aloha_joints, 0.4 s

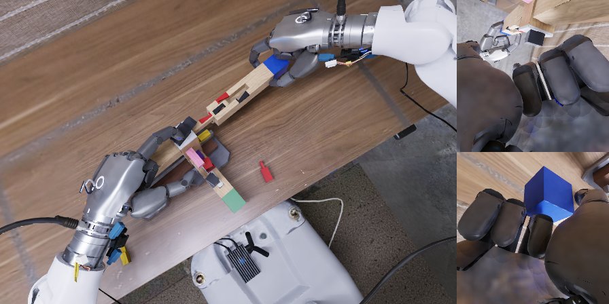R joints -37 -42 -5 -89 -23 26 48, 590 -225 189, -3 50 -87, -100 -9 -2, 34, tips -24 -142 237, -20 -181 236, -4 -138 138, 19 -142 130, 32 -145 124. L joints 43 46 26 -100 3 -28 -13, 510 17 271, -8 -84 -53, 94 -24 24, 55, tips -55 136 231, -52 199 232, -18 138 131, 4 142 127, 22 144 123. Camera 386 2 768, 18 -11 -98, -54 -84 0
[0.757, 0.811, 0.453, -1.743, 0.055, -0.482, -0.234, 0.59, -0.055, 0.136, 0.231, -0.052, 0.199, 0.232, -0.018, 0.138, 0.131, 0.004, 0.142, 0.127, 0.022, 0.144, 0.123, -0.645, -0.728, -0.087, -1.553, -0.400, 0.449, 0.830, 0.36, -0.024, -0.142, 0.237, -0.020, -0.181, 0.236, -0.004, -0.138, 0.138, 0.019, -0.142, 0.130, 0.032, -0.145, 0.124]

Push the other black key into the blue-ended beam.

[0.757, 0.811, 0.453, -1.743, 0.055, -0.482, -0.234, 0.62, -0.054, 0.136, 0.231, -0.052, 0.199, 0.232, -0.018, 0.138, 0.131, 0.004, 0.142, 0.127, 0.022, 0.145, 0.123, -0.656, -0.713, -0.095, -1.592, -0.412, 0.416, 0.836, 0.00, -0.024, -0.142, 0.237, -0.020, -0.181, 0.236, -0.004, -0.138, 0.138, 0.019, -0.142, 0.130, 0.032, -0.145, 0.124]
